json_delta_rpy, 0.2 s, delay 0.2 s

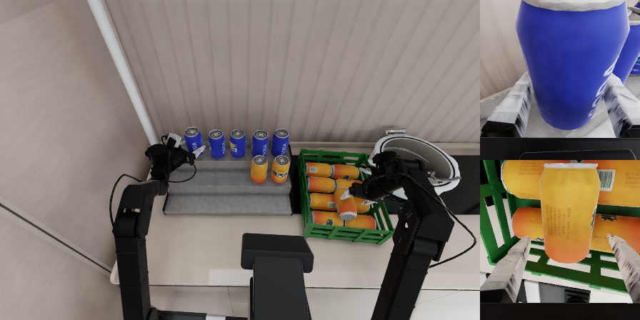R 393 -340 153, 20 25 -95, -3 -96 -26, 85. L 569 263 237, 85 -52 -6, -52 -85 -1, 66. Camera -46 46 843, 66 4 -75, 6 -100 -1

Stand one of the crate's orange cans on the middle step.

{"right": {"position": {"x": 1.8, "y": 3.3, "z": -12.9}, "rotation": {"roll": 0.0, "pitch": 1.1, "yaw": 0.4}, "grip": 0.81}, "left": {"position": {"x": 4.1, "y": 0.5, "z": -7.9}, "grip": 0.25}}
